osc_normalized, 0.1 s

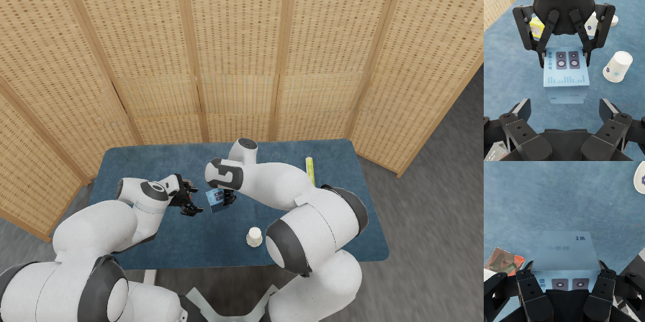R 420 21 169, -13 33 -94, -94 -35 0, 59. L 390 113 203, 22 -66 -72, -95 -31 0, 85. Camera -103 -50 1185, 57 -2 -82, -3 -100 0

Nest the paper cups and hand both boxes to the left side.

[0.000, 0.000, 0.000, -0.002, -0.003, -0.003, 0.55, 0.000, 0.001, 0.002, 0.000, 0.000, 0.000, -1.00]
